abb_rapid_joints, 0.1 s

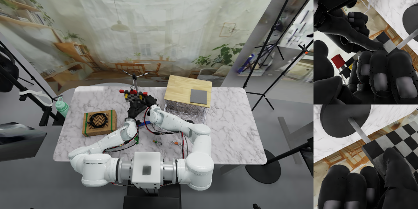R joints -36 -72 3 -73 21 24 -36, 577 91 183, 30 93 -23, -94 32 9, 6, tips 10 -133 189, 20 -140 179, 11 -119 113, 15 -111 103, 21 -115 96. L joints 68 -49 -28 -105 -13 21 52, 505 72 227, 54 -83 -13, 83 55 -10, 59, tips -48 120 204, -37 186 204, -11 118 119, -7 115 105, 2 117 92. Camera -141 -50 1289, 52 2 -85, 2 -100 -1
T_ROB_R: MoveAbsJ [-36.3,-72.4,2.8,-73.2,21.5,23.9,-35.7], vmax, fine, tool0;
T_ROB_R: g_MoveTo 6.1;
T_ROB_R: Set_thumb [10.4,-133.1,188.5];
T_ROB_R: Set_index [20.3,-140.0,178.9];
T_ROB_R: Set_middle [10.6,-119.1,113.5];
T_ROB_R: Set_ring [14.7,-111.2,102.9];
T_ROB_R: Set_little [21.1,-114.7,96.5];
T_ROB_L: MoveAbsJ [67.6,-48.8,-27.8,-104.7,-13.4,21.1,52.0], vmax, fine, tool0;
T_ROB_L: g_MoveTo 58.6;
T_ROB_L: Set_thumb [-47.6,120.3,204.1];
T_ROB_L: Set_index [-37.4,185.6,203.8];
T_ROB_L: Set_middle [-11.2,118.1,119.0];
T_ROB_L: Set_ring [-7.2,114.5,105.3];
T_ROB_L: Set_little [1.9,117.3,92.1];

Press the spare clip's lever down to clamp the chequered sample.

T_ROB_R: g_MoveTo 0.0;
T_ROB_R: Set_thumb [10.1,-133.3,188.5];
T_ROB_R: Set_index [20.3,-140.0,179.0];
T_ROB_R: Set_little [20.8,-114.9,96.2];
T_ROB_L: MoveAbsJ [68.6,-48.2,-27.9,-105.6,-13.2,21.2,52.6], vmax, fine, tool0;
T_ROB_L: g_MoveTo 60.4;
T_ROB_L: Set_thumb [-46.9,120.6,204.1];
T_ROB_L: Set_index [-36.9,185.1,203.8];
